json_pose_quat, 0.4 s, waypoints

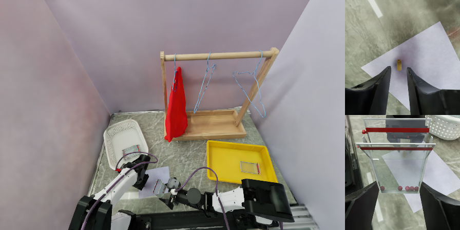R 126 136 103, 36 91 -20, 93 -37 0, 66. L 189 264 32, 14 28 -95, 89 -45 -1, 25. Camera -53 73 893, 66 -1 -75, -5 -100 -3
{"right": {"position": [0.126, 0.136, 0.103], "rotation": [0.355, -0.640, -0.434, -0.525], "gripper": 0.066}, "left": {"position": [0.189, 0.264, 0.032], "rotation": [0.086, -0.840, -0.518, -0.133], "gripper": 0.025}}

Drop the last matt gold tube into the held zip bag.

{"right": {"position": [0.126, 0.135, 0.103], "gripper": 0.054}, "left": {"position": [0.189, 0.264, 0.022], "rotation": [0.091, -0.836, -0.525, -0.134]}}
